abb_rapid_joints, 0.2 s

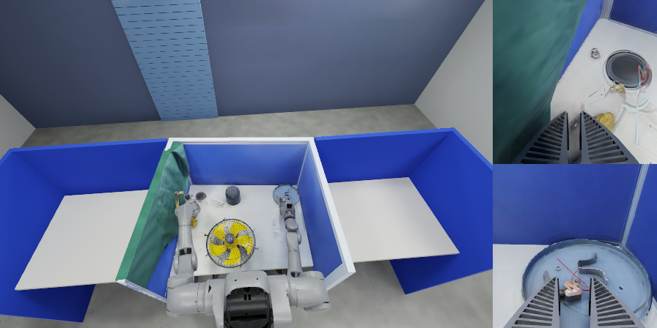R joints -70 2 10 -81 -5 -18 6, 673 -293 22, 88 -5 -47, -6 -100 0, 43. L joints 47 10 -5 -76 -45 67 46, 626 381 24, 41 25 -88, 43 -90 -5, 17. Camera -115 -13 1421, 63 -1 -77, -5 -100 -3
T_ROB_R: MoveAbsJ [-69.8,2.2,9.5,-80.6,-5.2,-18.2,5.8], vmax, fine, tool0;
T_ROB_R: g_MoveTo 43.5;
T_ROB_L: MoveAbsJ [46.6,10.4,-5.2,-76.4,-45.2,67.0,46.4], vmax, fine, tool0;
T_ROB_L: g_MoveTo 16.9;

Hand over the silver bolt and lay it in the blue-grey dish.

T_ROB_R: g_MoveTo 44.4;
T_ROB_L: MoveAbsJ [46.5,10.3,-5.2,-76.3,-45.2,67.0,46.4], vmax, fine, tool0;
T_ROB_L: g_MoveTo 18.3;
